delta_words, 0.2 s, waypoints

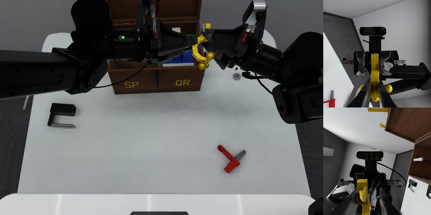R 83 427 353, -92 -11 38, -1 97 25, 29. L 57 424 334, 100 1 5, 2 -97 -25, 12. Camera 691, 0 90 43, 100 0 0

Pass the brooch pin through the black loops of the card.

R up 4 tipaway 1 tipleft 1 open 1 L left 3 away 3 ccw 1 close 12
